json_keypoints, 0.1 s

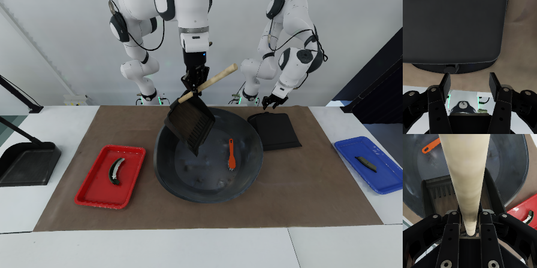R 514 -32 429, 18 6 -98, 77 -62 10, 21. L 318 419 164, -13 -1 -99, 10 -99 0, 60. Camera 977 -40 803, -58 4 -81, 3 100 3
{"right": {"points": [492.7, -39.1, 546.3, 498.5, -19.2, 426.4, 530.0, -44.5, 430.6]}, "left": {"points": [332.8, 420.6, 282.6, 321.6, 379.4, 163.5, 313.4, 458.8, 163.6]}}

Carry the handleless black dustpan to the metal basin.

{"right": {"points": [490.1, -42.4, 573.9, 510.5, -29.4, 455.9, 525.3, -42.8, 458.8]}, "left": {"points": [296.9, 449.6, 270.0, 289.3, 409.0, 150.6, 279.9, 488.0, 150.8]}}
